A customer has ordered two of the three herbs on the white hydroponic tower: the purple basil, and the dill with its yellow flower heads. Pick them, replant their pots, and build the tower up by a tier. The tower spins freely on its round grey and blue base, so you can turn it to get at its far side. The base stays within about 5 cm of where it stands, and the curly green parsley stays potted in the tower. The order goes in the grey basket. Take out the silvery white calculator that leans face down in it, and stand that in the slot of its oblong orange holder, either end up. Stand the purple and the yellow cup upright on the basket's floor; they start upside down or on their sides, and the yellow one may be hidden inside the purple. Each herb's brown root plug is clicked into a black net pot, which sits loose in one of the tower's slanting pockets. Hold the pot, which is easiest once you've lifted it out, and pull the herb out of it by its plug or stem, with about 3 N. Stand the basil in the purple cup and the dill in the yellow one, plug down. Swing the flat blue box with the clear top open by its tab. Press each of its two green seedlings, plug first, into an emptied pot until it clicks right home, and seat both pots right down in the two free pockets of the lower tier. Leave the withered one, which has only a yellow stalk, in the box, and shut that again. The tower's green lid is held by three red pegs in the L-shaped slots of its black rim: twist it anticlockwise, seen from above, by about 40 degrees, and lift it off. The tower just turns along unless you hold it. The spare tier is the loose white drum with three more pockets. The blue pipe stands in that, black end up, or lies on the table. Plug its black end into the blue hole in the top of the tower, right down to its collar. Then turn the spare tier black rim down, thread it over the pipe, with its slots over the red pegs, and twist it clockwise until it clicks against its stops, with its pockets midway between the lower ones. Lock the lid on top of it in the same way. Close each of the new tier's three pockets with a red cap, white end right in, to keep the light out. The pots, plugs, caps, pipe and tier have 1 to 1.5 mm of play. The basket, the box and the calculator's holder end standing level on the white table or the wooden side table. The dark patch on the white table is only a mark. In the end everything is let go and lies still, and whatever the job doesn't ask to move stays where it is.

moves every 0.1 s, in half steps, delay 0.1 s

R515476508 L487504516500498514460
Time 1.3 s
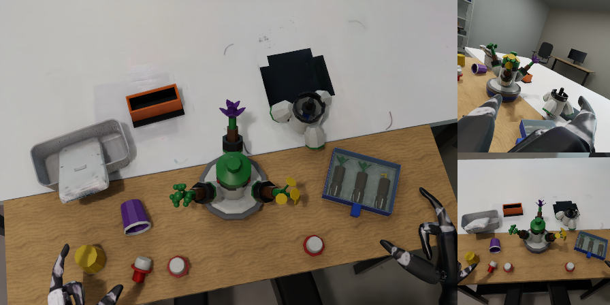C569 R571710302418497557555467577092e599737200 L445711282568493573429467563089e454740178

R532452519502500500500 L479510531502498527460
R528452518 L481506530503500523477
R525448520507500497500 L479506531503500523500
R531444523 L475508535502498529500
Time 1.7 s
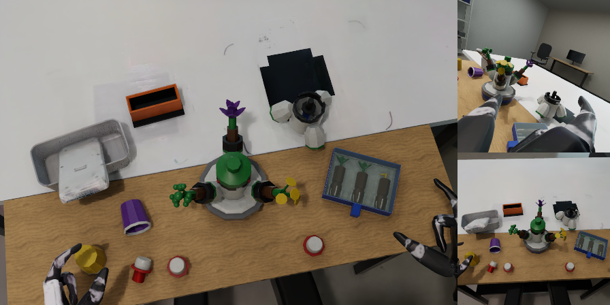C569 R576701305418496557555469577092e605736206 L441714288566505575435454561045e449740182

R526452518e554480534 L480506529501498522500
R511472510e544480517 L477504533502498525500
R504492503 L472508538503496533500
R504498501 L465510547503496537500
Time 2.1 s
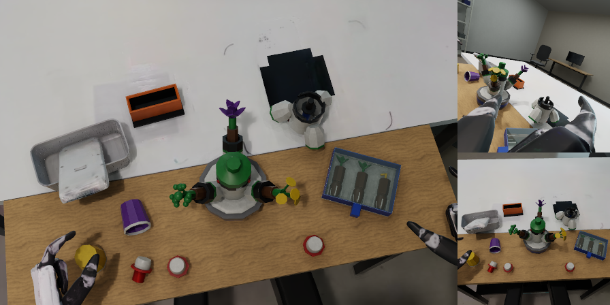C569 R578696307418496557554467577092e610734209 L435716295561517577443441558045e443740189

R504500501 L467508548503498537500
R506500501e527484496 L466508550505498537500
R506500503e531480496 L467508548505498535500
R506502501 L479504531501500520500
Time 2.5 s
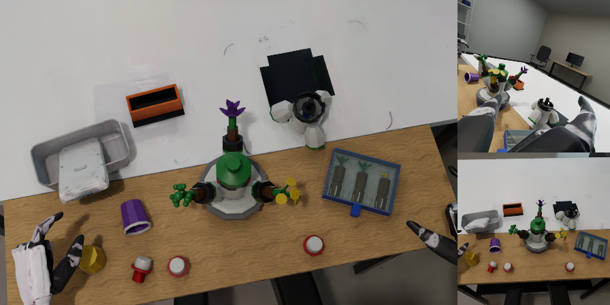C569 R578696307418495557555467577092e612733209 L429718303554528579456429555045e437739195

R506502501 L484502528501500518500
R506502501 L486506528501498522500e461482520
R506502501e525482496 L483508530501498520500e457478520
R506502501e531478496 L491504517500502514500
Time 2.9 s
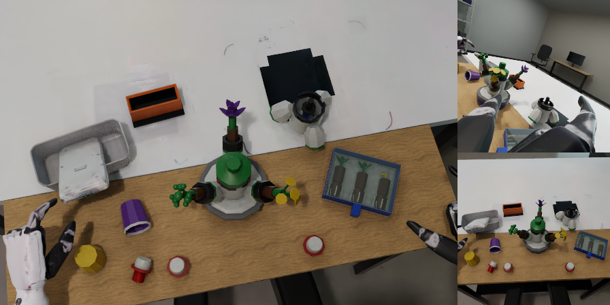C569 R578696307418495557555467577092e615731209 L425719308548534581464423553045e432737200

R508504499 L496506516499502510500
R508502499 L500506516499500508500
R506502501 L502506516501500506500
R506502501e522482499 L502504514501500506500e473484508
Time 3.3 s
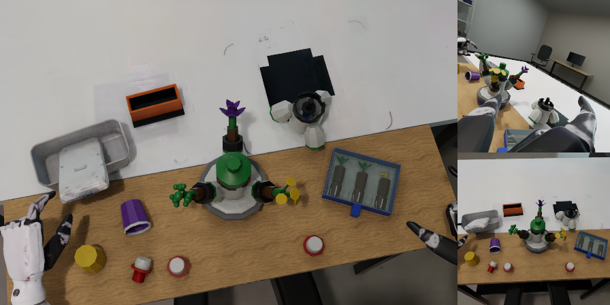C569 R578696307418495556555466577092e619728209 L424720311546536581469421553045e428735203

R506502501e528478500 L502506514499502506500e467480505
R508502501 L500508514497502508500
R508502501 L496506512499500506500
R506502501 L501504506
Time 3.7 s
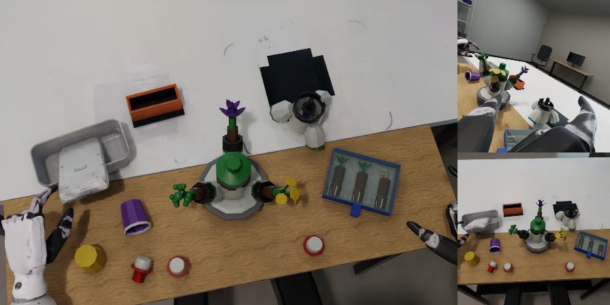C569 R578696307417496556554466577092e622727210 L424721314544538581471420553045e425733205

R506504501e510492498 Le488492498
R506504501e510492498 Le488492496
R508502501
R508502501
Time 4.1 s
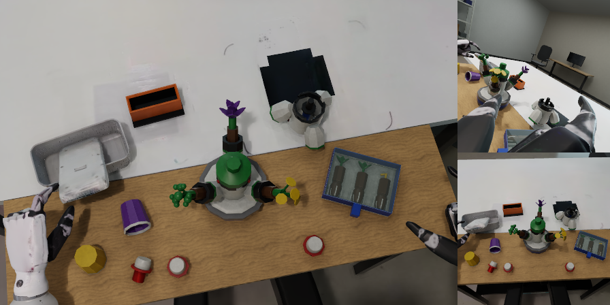C569 R577696307417496556554466577092e622726210 L424721314544538581472420553045e424732205

R508502503
R508502503
R508502503
R508502503
R508502501
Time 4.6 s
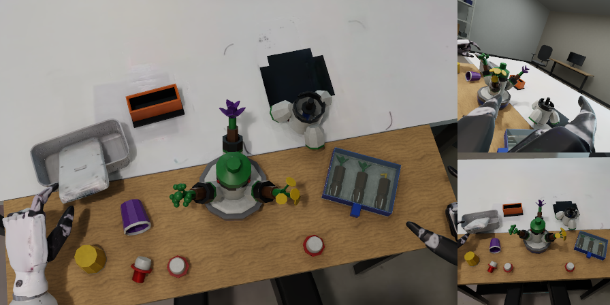C569 R578696307418496556554466577092e623726210 L424721314545538581472420553045e424732205

R506502501
hold
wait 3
L502508512
L507516523498498500500
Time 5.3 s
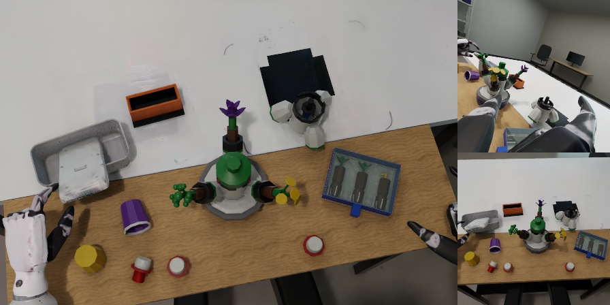C569 R578696307418496557555466577092e623726209 L424723315544539581472420553045e424732206

L512514528
L517510525
L510504516e494494515
L507500507e489492506
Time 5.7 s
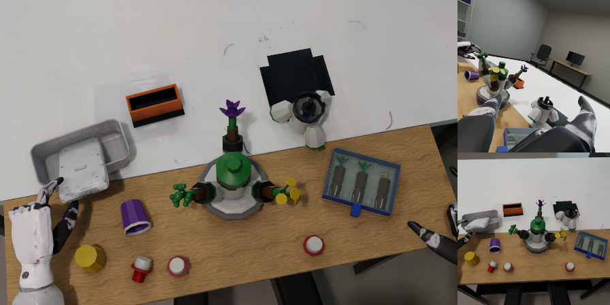C569 R578696307418496557555466577092e623726209 L426725319544539581471421553045e425733209

L504500503500502502460
L500498502502500502460
L500498502502500500482
L500498502500500500482
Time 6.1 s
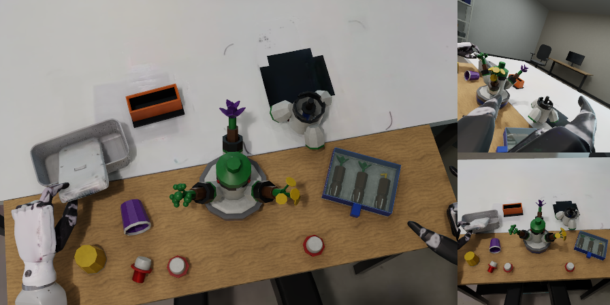C569 R578696307418496557555466577092e623726209 L426725319544539581471420553022e424732209

L500498502500500500482
L501480504
L499462506
L499444508
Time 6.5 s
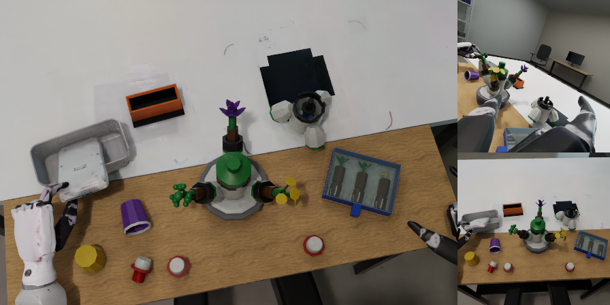C569 R578696307418496557555466577092e623726209 L426724319544541580471422555022e423731209

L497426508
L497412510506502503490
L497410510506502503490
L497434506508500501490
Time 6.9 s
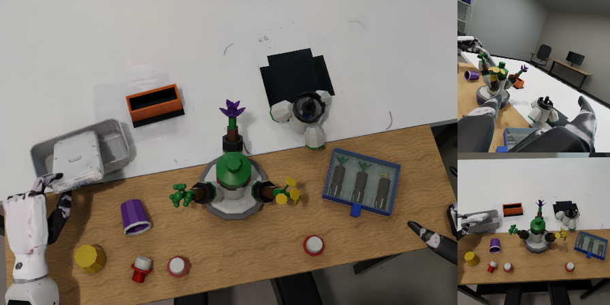C569 R578696307418496557555466577092e623726209 L425710321544540580471422555015e420729211

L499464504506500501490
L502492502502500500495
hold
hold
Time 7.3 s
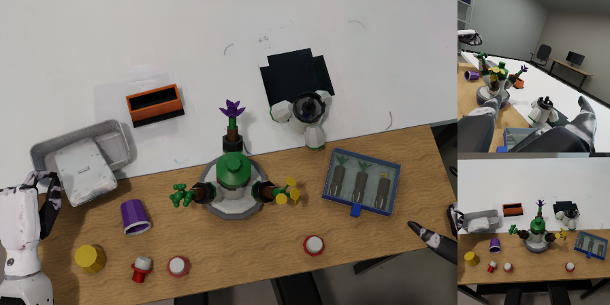C569 R578696307418496557555466577092e623726209 L425707321544539581471420553000e419728212

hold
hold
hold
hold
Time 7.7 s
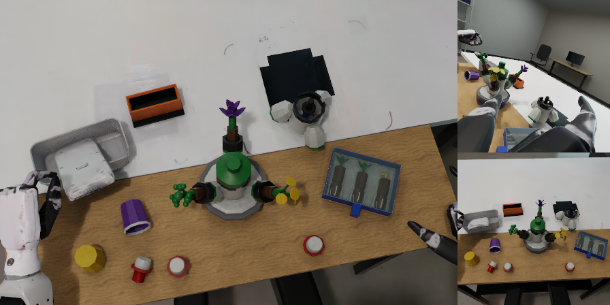C569 R578696307418496557555466577092e623726209 L425707321544538581471420553000e419728212

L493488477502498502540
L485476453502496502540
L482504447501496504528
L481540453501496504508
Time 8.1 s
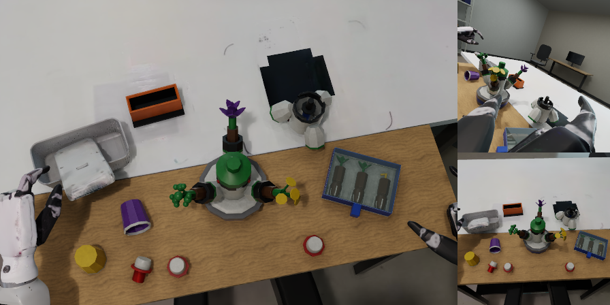C569 R578696307418496557555466577092e623726209 L424703315542537583472418550036e418728208

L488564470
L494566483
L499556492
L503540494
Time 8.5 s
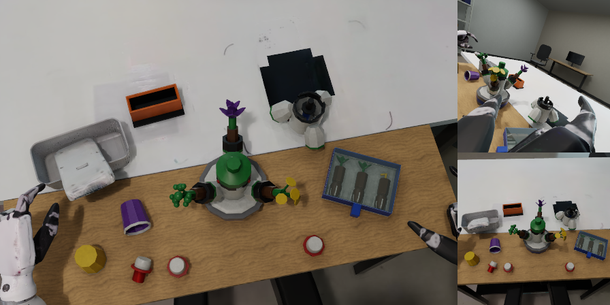C569 R578696307418496557555466577092e623726209 L422714312540537584473418550037e420730203

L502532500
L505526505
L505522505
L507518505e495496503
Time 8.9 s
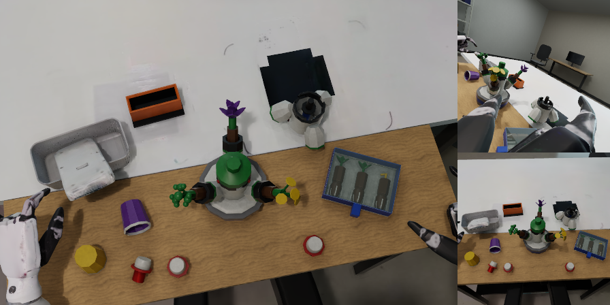C569 R578696307418496557555466577092e623726209 L422719312540538583472418550037e421730203

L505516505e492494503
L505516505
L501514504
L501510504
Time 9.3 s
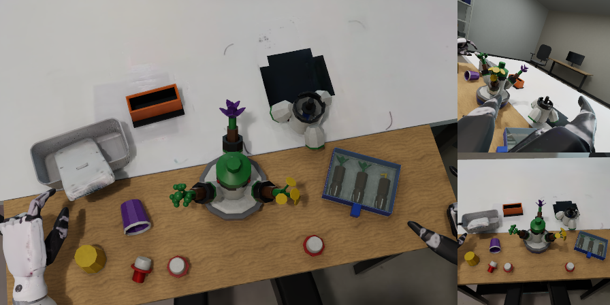C569 R578696307418496557555466577092e623726209 L423722313540538583472418551037e421730203

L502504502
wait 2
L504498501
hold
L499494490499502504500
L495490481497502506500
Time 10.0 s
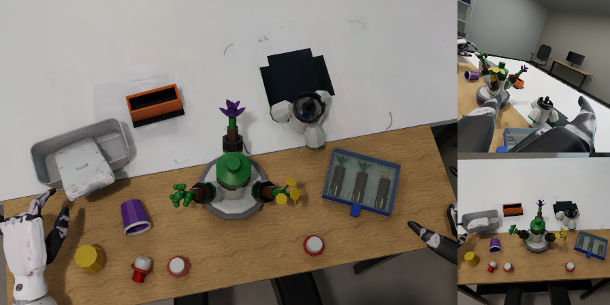C569 R578696307418496557555466577092e623726209 L423721313541538583473418551037e420729203

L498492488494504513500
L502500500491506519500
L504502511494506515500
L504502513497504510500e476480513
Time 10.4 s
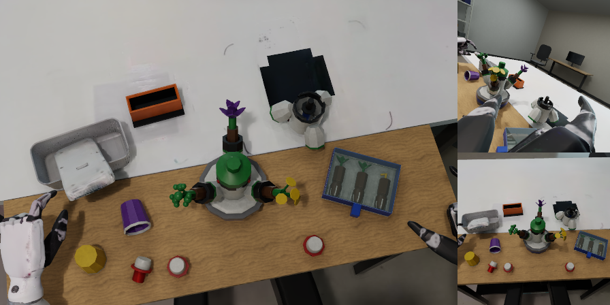C569 R578696307418496557555466577092e623726209 L424721313540545580482418554037e417727203

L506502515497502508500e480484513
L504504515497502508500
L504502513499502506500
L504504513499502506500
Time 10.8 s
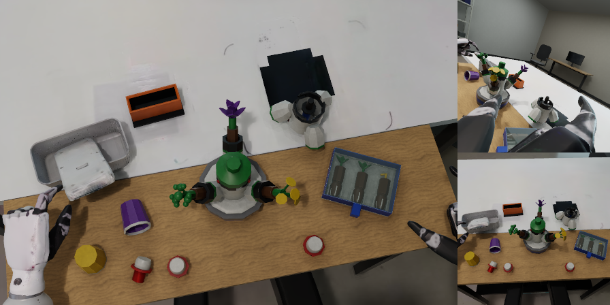C569 R578696307418496557555466577092e623726209 L425722315539548579486418556037e415726205

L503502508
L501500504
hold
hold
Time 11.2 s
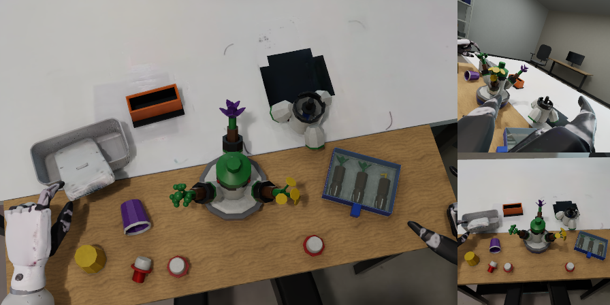C569 R578696307418496557555466577092e623726209 L425722316538548579487418556037e415726207

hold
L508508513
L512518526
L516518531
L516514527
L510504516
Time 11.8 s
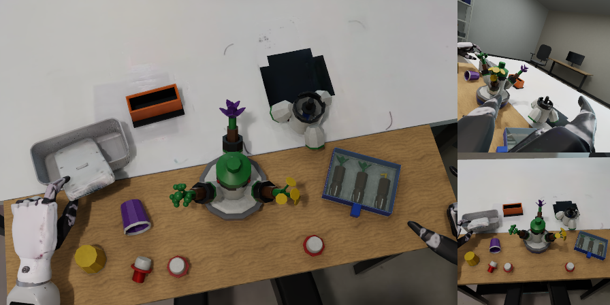C569 R578696307418496557555466577092e623726209 L427726320538549579488418557037e416727210

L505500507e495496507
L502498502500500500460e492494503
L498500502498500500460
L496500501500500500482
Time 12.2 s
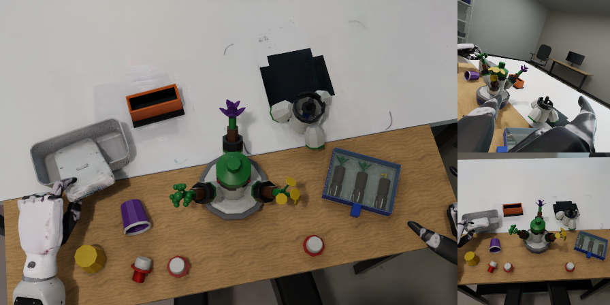C569 R578696307418496557555466577092e623726209 L428726321539548579488418556022e417727212

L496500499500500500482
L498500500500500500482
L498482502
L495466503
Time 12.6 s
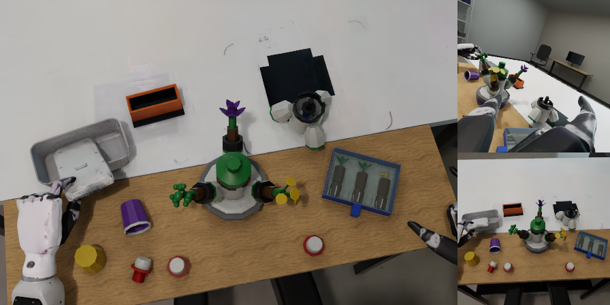C569 R578696307418496557555466577092e623726209 L428726322539549578488419557022e416726212

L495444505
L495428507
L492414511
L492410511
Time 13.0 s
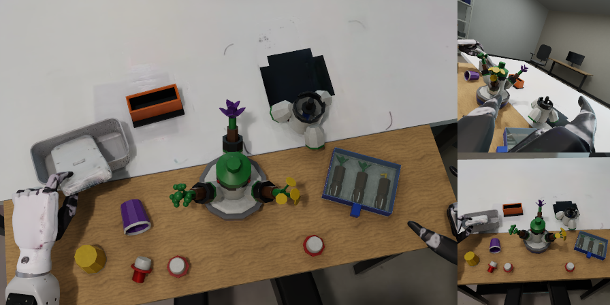C569 R578696307418496557555466577092e623726209 L428717323540550577488420559022e414724213

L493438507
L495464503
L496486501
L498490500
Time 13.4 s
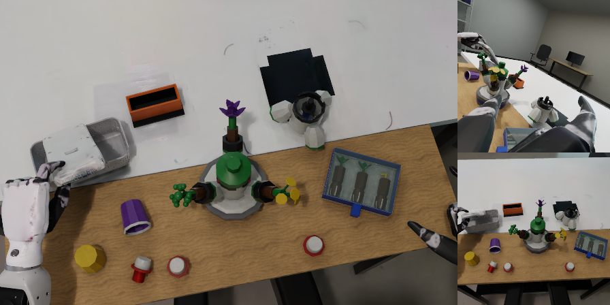C569 R578696307418496557555466577092e623726209 L427711324539550577489419558022e411721214

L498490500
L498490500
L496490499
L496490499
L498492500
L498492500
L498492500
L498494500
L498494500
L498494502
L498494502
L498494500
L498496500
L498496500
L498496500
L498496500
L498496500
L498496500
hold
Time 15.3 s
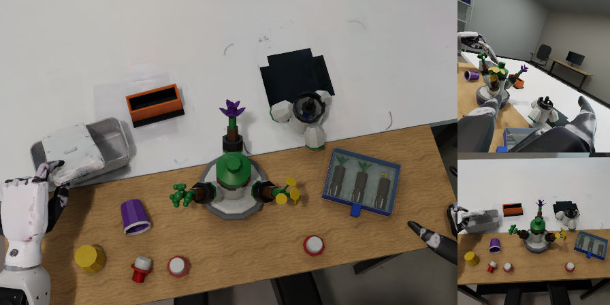C569 R578696307418496557555466577092e623726209 L427709324539549578488419557022e411721215

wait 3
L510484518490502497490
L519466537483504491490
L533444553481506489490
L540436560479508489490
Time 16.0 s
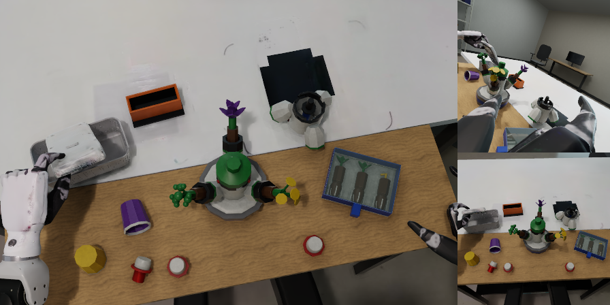C569 R578696307418496557555466577092e623726209 L430706330544557570483429568022e410717223

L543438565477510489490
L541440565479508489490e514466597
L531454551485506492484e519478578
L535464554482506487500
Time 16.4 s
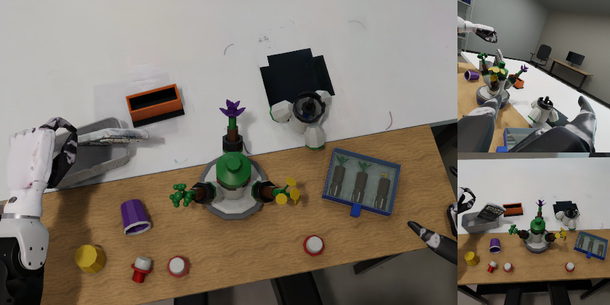C569 R578696307418496557555466577092e623726209 L436696340551562559482440578001e411711238

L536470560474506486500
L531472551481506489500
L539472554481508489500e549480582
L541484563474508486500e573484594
